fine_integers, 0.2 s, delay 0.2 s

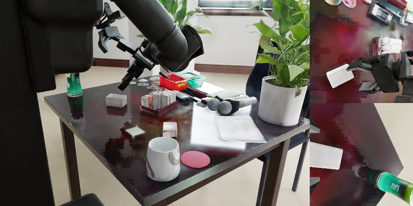R 245 142 103, -42 49 -77, 66 74 11, 69. L 288 272 213, 11 -41 -90, -96 -28 1, 106. Camera -310 -865 475, 54 75 -37, 81 -59 0
24494,14184,10274,-8458,-23537,-4489,6908,28845,27219,21326,22641,-16985,5002,10609

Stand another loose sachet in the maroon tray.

25122,13929,8799,-10980,-22394,-4025,6957,28848,27227,21323,22638,-16978,5010,10650
